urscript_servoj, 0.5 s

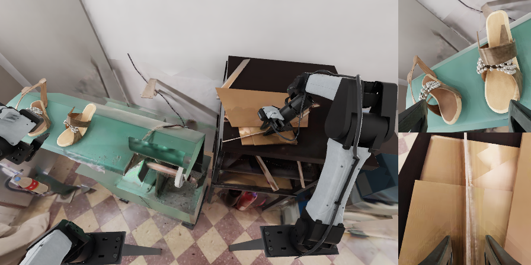R joints -10 130 96 -70 -30 -116, 380 -294 332, -12 53 -84, 98 21 -1, 28. L joints 43 54 44 -29 36 70, 272 427 527, 86 -1 -51, -36 -71 -60, 68. Camera -22 -4 934, 55 -3 -83, -4 -100 2
servoj([-0.1808, 2.2648, 1.6686, -1.2298, -0.5249, -2.0282]) # right
rq_move(182) # right
servoj([0.7494, 0.9441, 0.7702, -0.5068, 0.6303, 1.2204]) # left
rq_move(79) # left

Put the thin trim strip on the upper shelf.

servoj([-0.1842, 2.2608, 1.6604, -1.2311, -0.5281, -2.0213]) # right
rq_move(255) # right
rq_move(77) # left
